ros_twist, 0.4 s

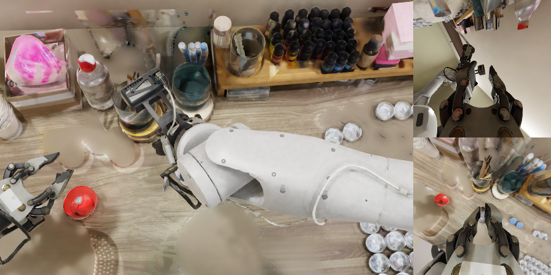R 480 52 195, 50 35 -79, 57 -82 -1, 9. L 414 229 210, 64 -76 -13, 76 61 21, 24. Camera 188 -6 1032, 31 -1 -95, -3 -100 0

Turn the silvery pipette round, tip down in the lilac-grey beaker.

right_twist: {linear: {x: -0.003, y: -0.003, z: -0.030}, angular: {x: 0.00, y: 0.00, z: 0.00}}
right_gripper: {position: 0.002}
left_twist: {linear: {x: 0.000, y: 0.001, z: -0.001}, angular: {x: 0.00, y: 0.00, z: 0.00}}
left_gripper: {position: 0.025}
